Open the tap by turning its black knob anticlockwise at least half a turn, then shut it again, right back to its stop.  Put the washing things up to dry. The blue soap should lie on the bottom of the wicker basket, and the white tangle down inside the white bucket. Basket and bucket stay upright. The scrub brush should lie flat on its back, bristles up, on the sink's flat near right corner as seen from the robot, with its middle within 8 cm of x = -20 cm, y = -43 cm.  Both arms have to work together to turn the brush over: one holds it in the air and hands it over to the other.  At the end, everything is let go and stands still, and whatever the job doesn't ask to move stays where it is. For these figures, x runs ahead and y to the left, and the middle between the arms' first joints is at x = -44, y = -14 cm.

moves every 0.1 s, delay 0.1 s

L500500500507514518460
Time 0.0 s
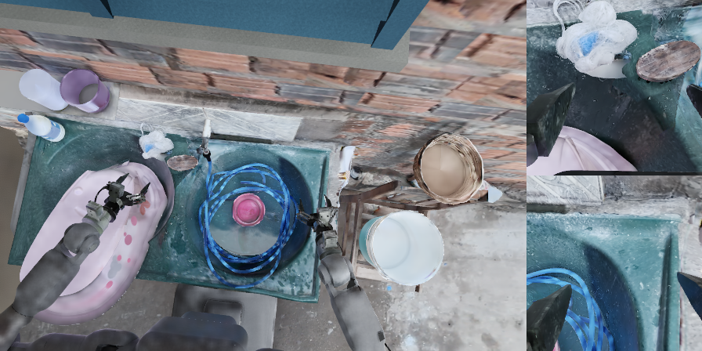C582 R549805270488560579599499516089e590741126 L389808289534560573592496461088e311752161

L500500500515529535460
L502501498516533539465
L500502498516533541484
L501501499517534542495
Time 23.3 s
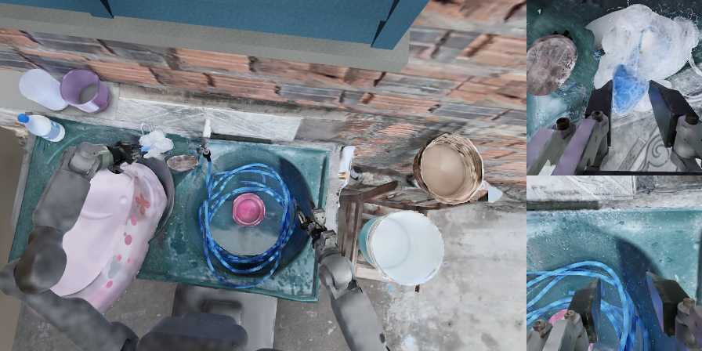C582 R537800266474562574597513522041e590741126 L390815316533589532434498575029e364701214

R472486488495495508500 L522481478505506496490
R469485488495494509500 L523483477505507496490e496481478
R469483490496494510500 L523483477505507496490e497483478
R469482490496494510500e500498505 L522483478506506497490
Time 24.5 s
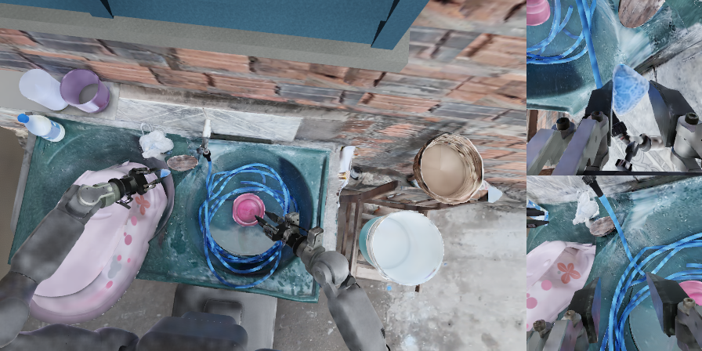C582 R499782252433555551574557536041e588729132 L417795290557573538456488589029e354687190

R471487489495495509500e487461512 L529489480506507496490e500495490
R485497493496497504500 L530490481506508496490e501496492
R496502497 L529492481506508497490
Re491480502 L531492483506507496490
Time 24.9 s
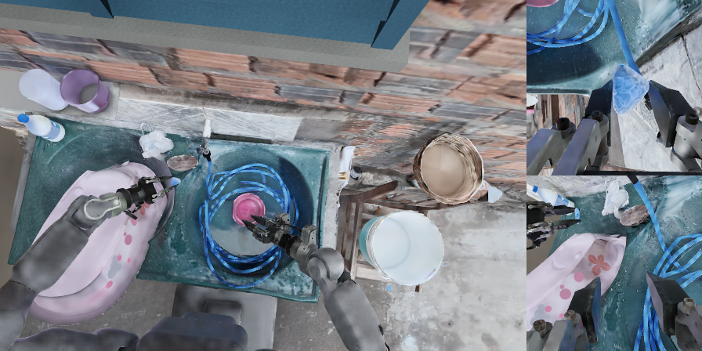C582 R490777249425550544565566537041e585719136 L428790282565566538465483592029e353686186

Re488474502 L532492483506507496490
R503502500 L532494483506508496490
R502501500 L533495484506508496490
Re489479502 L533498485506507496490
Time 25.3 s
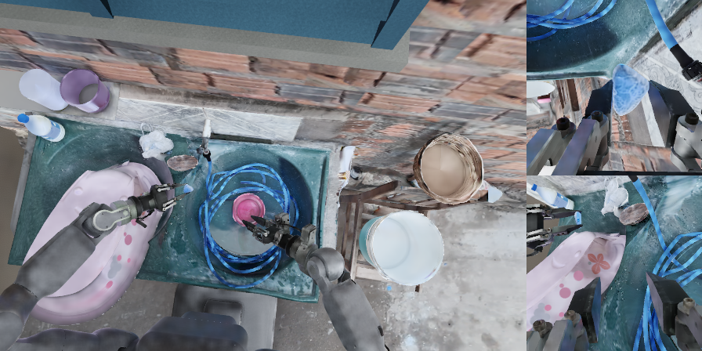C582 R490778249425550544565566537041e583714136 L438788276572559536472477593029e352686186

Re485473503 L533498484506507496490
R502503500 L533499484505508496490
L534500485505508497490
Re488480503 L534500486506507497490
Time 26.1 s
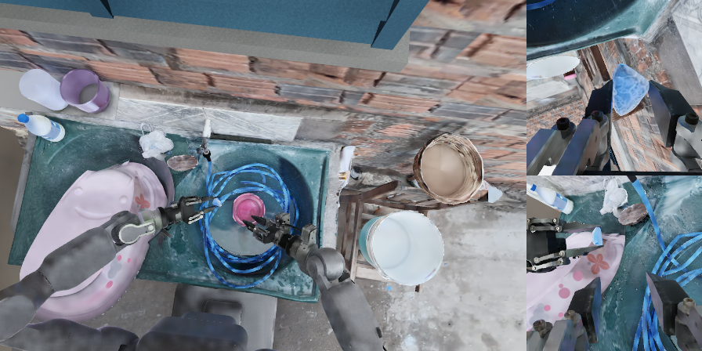C582 R490778249425550544566566537041e577704138 L464786264585545529489462592029e355690195

Re487482503 L526499488504506497490
Re486481503 L521499490503505498490e496513512
R501502500 L512500495502503499490e489515507
L510498497501502498490
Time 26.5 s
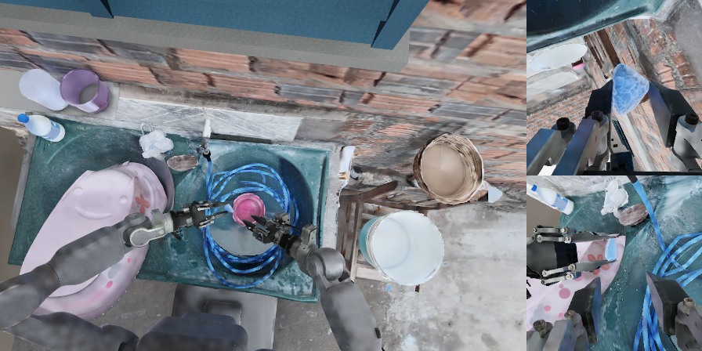C582 R490778249425550544566566537041e574700139 L475786259589539524494457590029e354695201

L511499497502502498490
Re490487503 L510499497502502499490
Re489486503 L509500496501502499490e493511505
R501502500 L508499497502502499490e490514505
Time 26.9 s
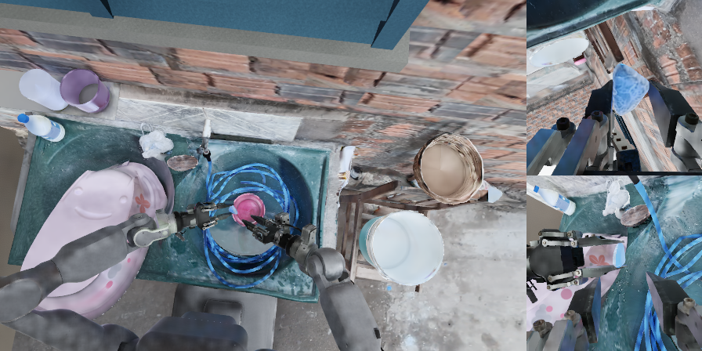C582 R490777249425550544565566537041e573698139 L479786257590537522496455589029e354698204

L507498498
L508498498501501499490
L507499497501502499490
Re492491501 L504500498e497507503
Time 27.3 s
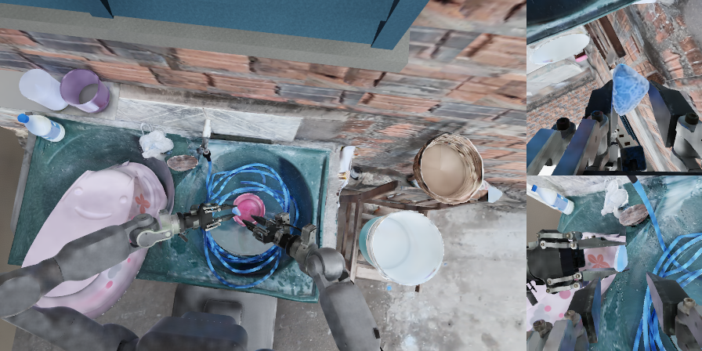C582 R490778249425550544565566537041e572697140 L481785256591535521497454589029e352701205

Re493492501 Le495506501
hold
hold
hold
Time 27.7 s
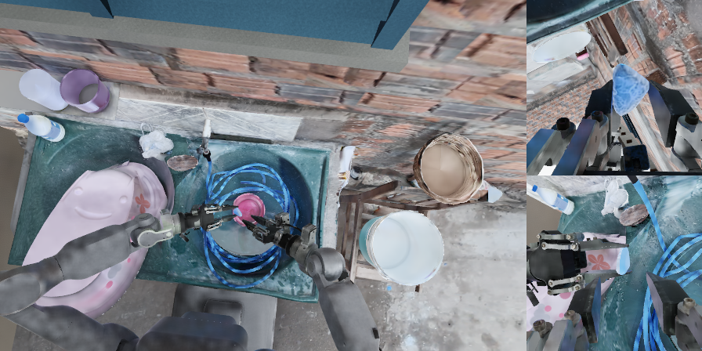C582 R490778249425550544565566537041e571695141 L482785256592534521498453588029e351703206

hold
R495504503
R489508506
R485510506
R486509505
R489507503
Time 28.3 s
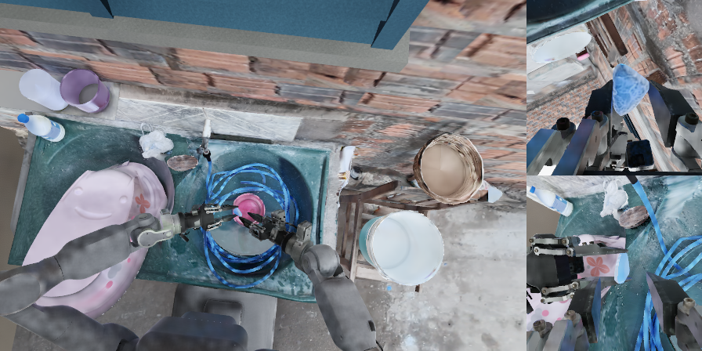C582 R486780252425550544566566537041e570695145 L482785256592535521498453588029e351703206

R491505503
R493504503
R493504502
R495503502
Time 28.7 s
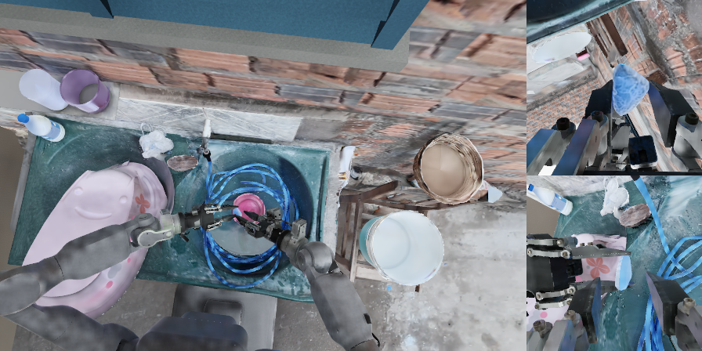C582 R483783254425550544565566537041e569695150 L482785256592535521498453588029e351703206

R495503502e503505504
R494503502e504506505
R496501501
R497501501
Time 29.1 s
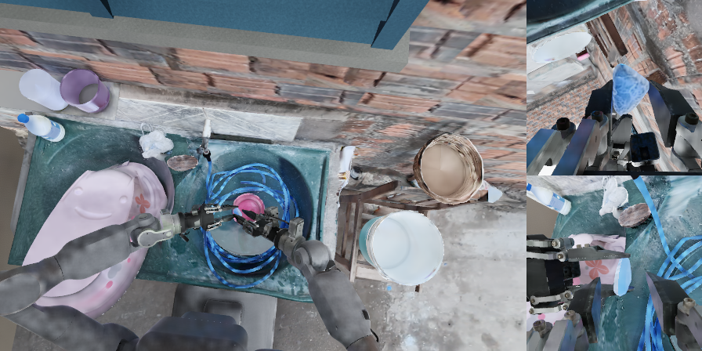C582 R482784254425550544566566537041e570696152 L482785256592535521498453588029e351703206

R497501502
R497500501500500499460
R499500500500500499460
R499499500500500500471e503503499
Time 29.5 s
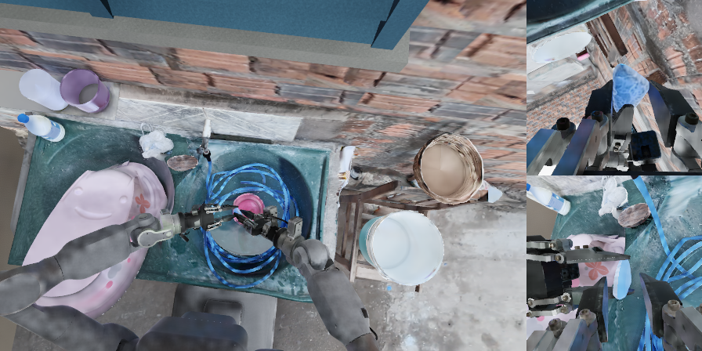C582 R481785255426550544566566536030e570696153 L482785256592535521498453588029e351703206

R499499499500500500487e503504499
R498498499501499500487
R498499499501499500487
hold
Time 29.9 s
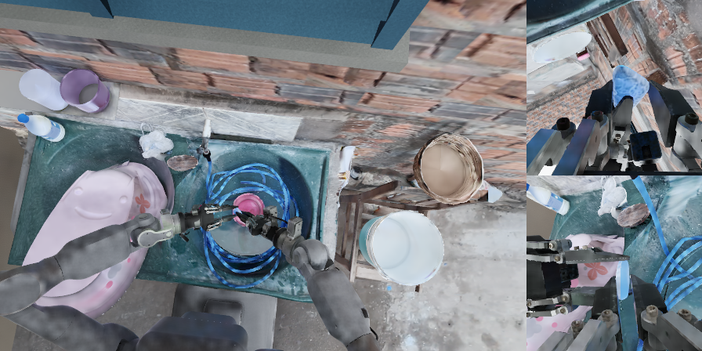C582 R481785255426551544566565536013e570697153 L482785256592535520498453588028e351703206

hold
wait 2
L500501500500500500525
L500501500500500500525
L500500500500500500522
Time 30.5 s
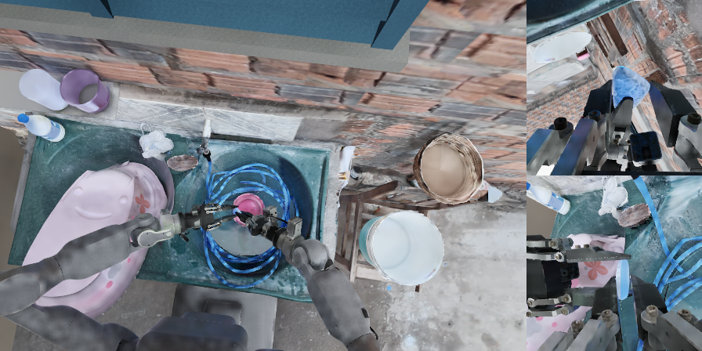C582 R480784255425550544566565537013e571697152 L482785256592535520498453588038e351703206

R503501502 L500499500500500500508
R503501502
R503501502
R502501501
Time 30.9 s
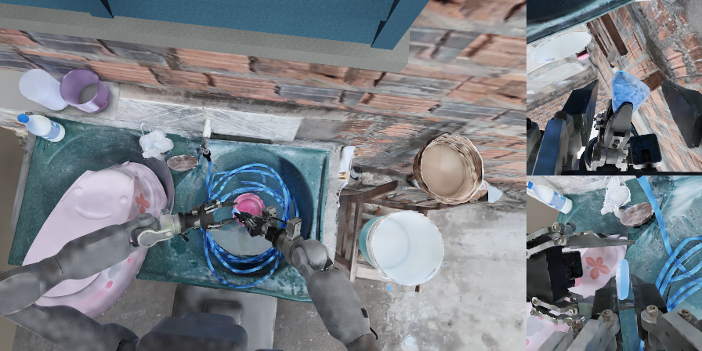C582 R480784255425550544566566537013e571697152 L482785256592535521498453588052e351703206

hold
R512494496 L488496497
R524486491500500499490 L474492494500499500500
R531482496501500496490 L467492499498496500531
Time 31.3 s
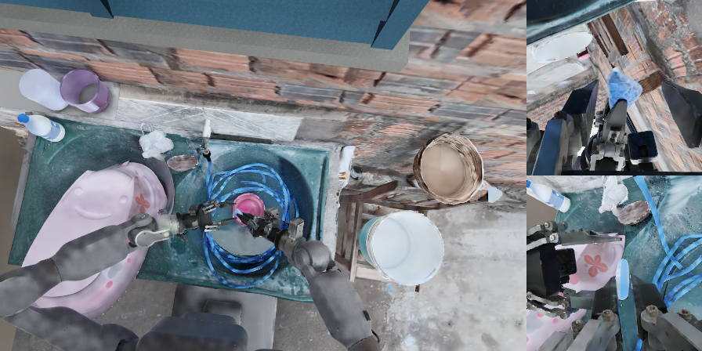C582 R483783253426551543566565537013e571697149 L479784255591535521498453588052e348703203

R532482501501500494490 L468495502496494501531
R534484506502500492490 L469500510495491502523
R534486509502499491490 L470503514493490502507
R534487510501499490490e477475496 L471505517492489502500
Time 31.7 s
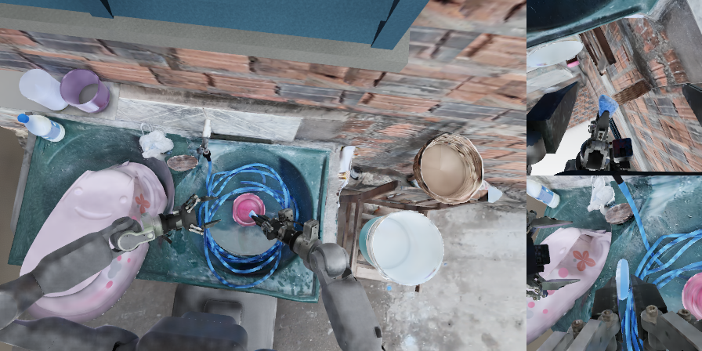C582 R495778252429557542571560538013e571696141 L467783258589537527491458590083e340703194

R534487510501499490490e472470499 L471505519493488503500
R536489510501499489490 L472506519493488503500
R536489510501499489490 L472506519493489502500
R535488510502499490490e474478503 L471506519493489502500
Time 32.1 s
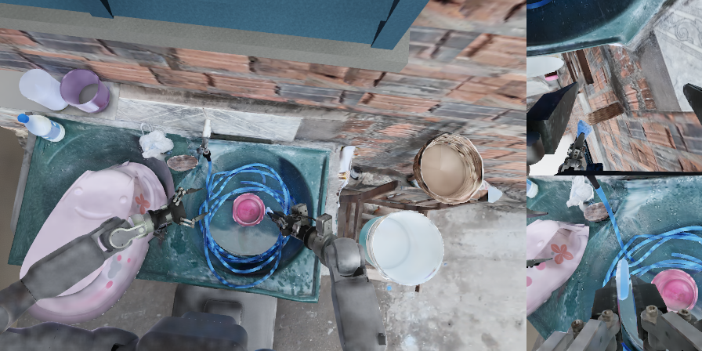C582 R510773255438567541578548540013e562687140 L454786266581545537475469592084e336702188

R534487510502499490490e468475506 L471505520492488502500
R537491509501500488490 L472505519492488502500
R535490509500500489490 L471505520493488503500
R533489508500499490490e474484510 L471506520493489503500
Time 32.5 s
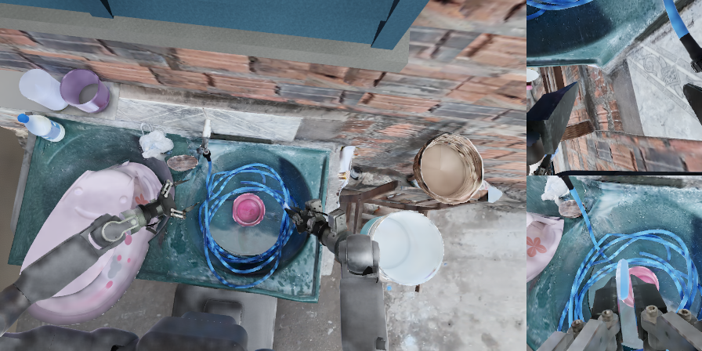C582 R524769257447575541583536542013e554680142 L443788275572553545461478589084e335701185

R533488509501499490490e469482513 L472507520493489502500
R537491509501499489490 L472508520494489502500
R536491509501499489490 L472509520494489503500
R534489509501499490490e477490515 L472509521494490503500
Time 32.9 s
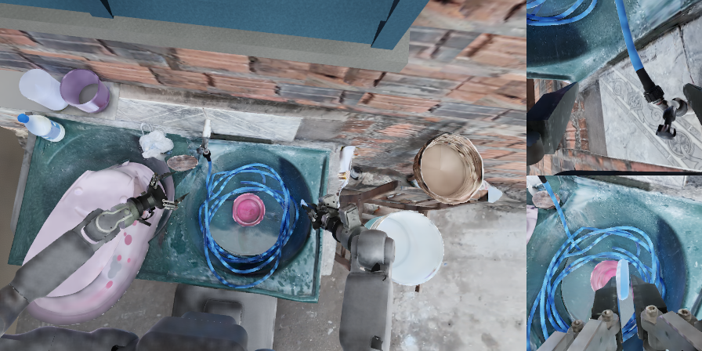C582 R537764260458581540587523544013e545675146 L432792283562560550447485584084e336700184

R533488508501499490490e473489517 L473510521494490503500
R536491508500500489490 L472512520493490502500
R535491508500499489490 L473512521493490502500
R533489509501498490490 L473513521494490502500e512495513
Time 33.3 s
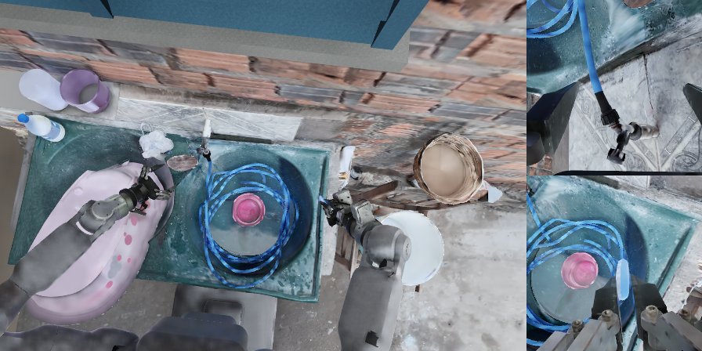C582 R549761262468586540588512545013e539673151 L423795291554566552437490577084e338699186

R533488509501499490490e487498515 L474513521494491503500
R534489508501499490490e487498516 L472514521494491503500
R534490508500499489490 L473514522494491502500
R534490508500499490490 L475514521494491502500
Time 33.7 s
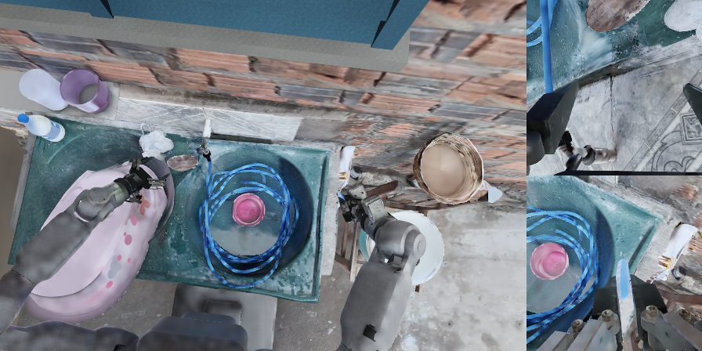C582 R565756265481590540588498548013e536672156 L411801300543574552426495567084e343697192

R533489509500498490490 L475514521495492502500
R533489508501499490490 L475514521495492502500
R533489508501499490490 L475515521494491502500
R533490508501498489490 L476513521495492502500
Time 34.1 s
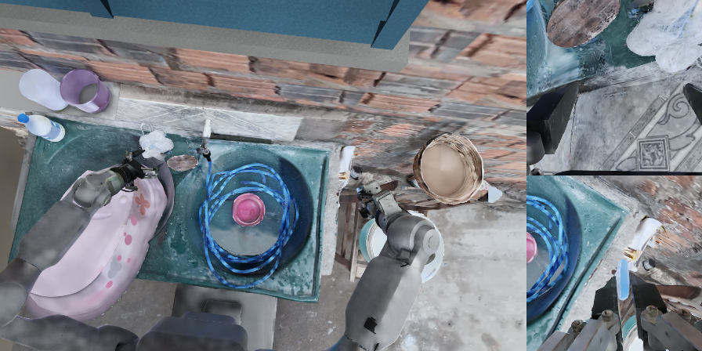C582 R577752267491591540586487549013e536673160 L402806308535578551419498559084e346699197

R533491509500498490490 L475513522495492502500
R533492509500499490490 L474514521494491502500
R534493510501499490490e508507510 L475514522494491502500
R535495509501499491490e510508509 L485509514497495501500
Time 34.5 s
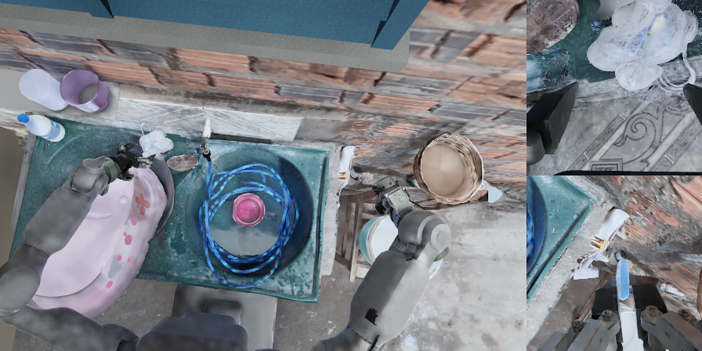C582 R593748270506591540581472551013e536675165 L391812318526584548412500547084e352701205

R532496510501499492490 L495503505e509498506
R533498510500499491490 Le508495502
R534499510500499491490
R535500510501499492490
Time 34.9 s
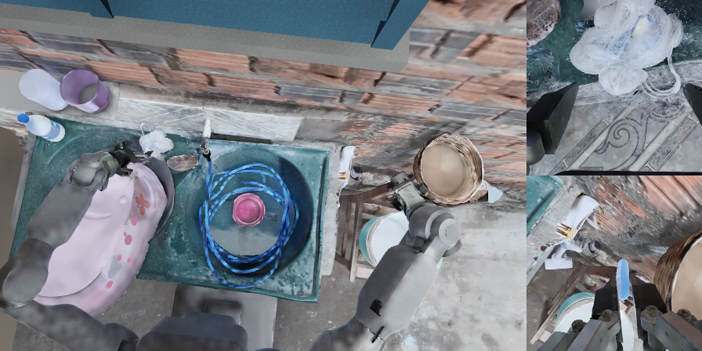C582 R606746273517590541576462553013e540678169 L389813320524585547411500545084e355702208

R535501510501499492490
R536503509500499492490
R535504510500499492490
R535505510500499492490
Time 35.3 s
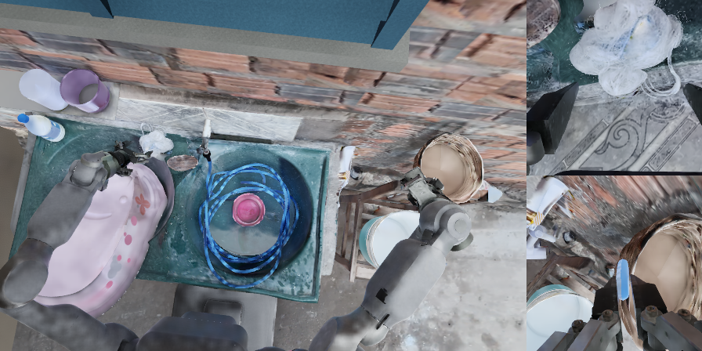C582 R621746277526587542570453554013e543682175 L389813320524585547411500545084e355701208

R534507510500499493490
R534508510500499493490
R534509510500499493490 Le506497502
R520506506500500496490 Le506496502
